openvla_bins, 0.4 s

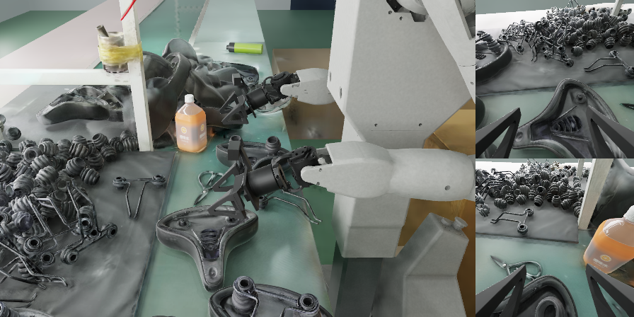R -42 -137 1296, -89 45 11, -14 -49 86, 75. L -48 87 885, -90 34 26, 8 -46 89, 83. Camera 682, 0 -87 -49

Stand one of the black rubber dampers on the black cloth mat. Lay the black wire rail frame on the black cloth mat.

159 132 126 145 99 86 218 154 120 162 122 178 131 236
